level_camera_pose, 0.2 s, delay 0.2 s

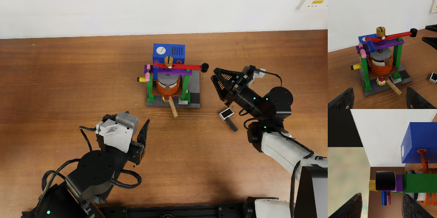R 162 550 332, -72 0 70, -1 100 -1, 39. L -63 482 165, 36 30 88, 93 -1 -38, 55. Camera 787, 1 93 37, 100 -1 0
R541638333428500570499600499039 L484621291536530588593499462055

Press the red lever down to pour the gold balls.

R538638335428500569500600499040
